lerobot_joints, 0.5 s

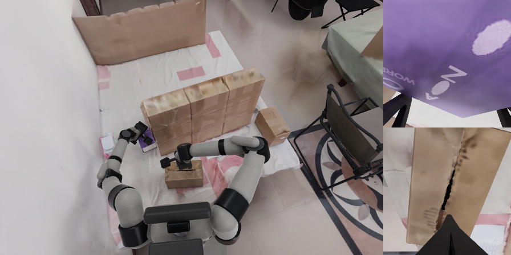R joints -84 34 -89 -121 32 59 -39, 313 -12 190, -2 5 -100, 98 19 -1, 0. L joints -38 28 -33 -60 -68 -20 -46, 618 261 57, 44 5 -90, -70 65 -31, 90. Camera -116 -43 1228, 54 -3 -84, -9 -100 -2
{"right_j1.pos": -83.8, "right_j2.pos": 33.8, "right_j3.pos": -88.9, "right_j4.pos": -120.8, "right_j5.pos": 32.1, "right_j6.pos": 59.0, "right_j7.pos": -39.4, "right_grip.pos": 0, "left_j1.pos": -37.7, "left_j2.pos": 28.1, "left_j3.pos": -32.6, "left_j4.pos": -60.3, "left_j5.pos": -68.3, "left_j6.pos": -20.0, "left_j7.pos": -46.2, "left_grip.pos": 99}

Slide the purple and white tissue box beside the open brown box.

{"right_j1.pos": -83.8, "right_j2.pos": 33.8, "right_j3.pos": -88.9, "right_j4.pos": -120.8, "right_j5.pos": 32.1, "right_j6.pos": 59.0, "right_j7.pos": -39.4, "right_grip.pos": 0, "left_j1.pos": -36.4, "left_j2.pos": 35.9, "left_j3.pos": -38.3, "left_j4.pos": -71.1, "left_j5.pos": -59.5, "left_j6.pos": -19.6, "left_j7.pos": -53.6, "left_grip.pos": 100}
